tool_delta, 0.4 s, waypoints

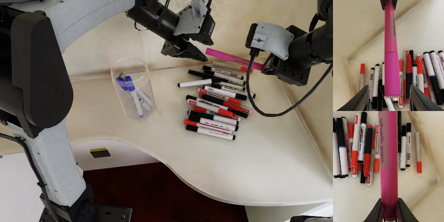R 204 394 369, -29 85 45, 35 -34 87, 14. L 68 378 421, 79 61 -7, -36 36 -86, 40. Camera 600, -5 83 55, 100 6 0

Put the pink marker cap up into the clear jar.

R505501496498502501486 L512501497500503499501
